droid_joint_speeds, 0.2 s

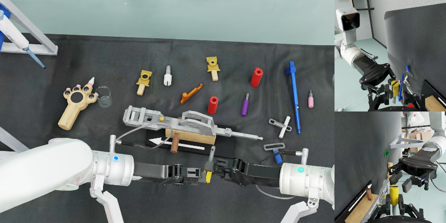R joints 78 53 -109 -96 -28 -30 -10, 414 -25 165, 17 92 -36, 7 35 93, 15. L joints -82 53 113 -99 32 -29 13, 391 9 170, 9 -92 -39, 6 39 -92, 23. Camera 141 45 955, 45 4 -89, 8 -100 0

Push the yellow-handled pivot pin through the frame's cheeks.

[0.00, 0.00, 0.00, 0.00, 0.00, 0.00, 0.00, 1.00, 0.04, -0.09, 0.00, 0.05, -0.02, 0.05, 0.00, 0.65]
